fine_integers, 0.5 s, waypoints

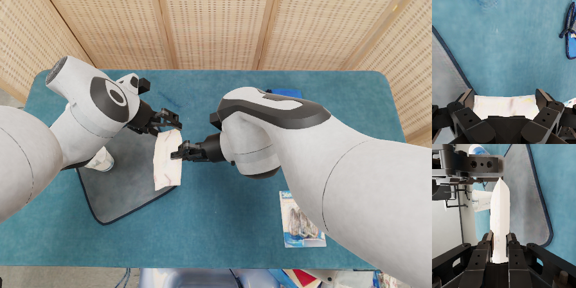R 492 79 138, -3 86 -50, 1 -50 -86, 15. L 582 121 116, 1 -50 -87, 2 -87 50, 85. Camera 286 -21 773, 36 -1 -93, 0 -100 1
49185,7888,13820,-20997,-267,199,1515,58244,12106,11585,26209,267,43,8495

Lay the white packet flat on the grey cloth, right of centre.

49167,7907,13790,-21018,-249,201,7,60084,13474,13703,26510,187,62,8500
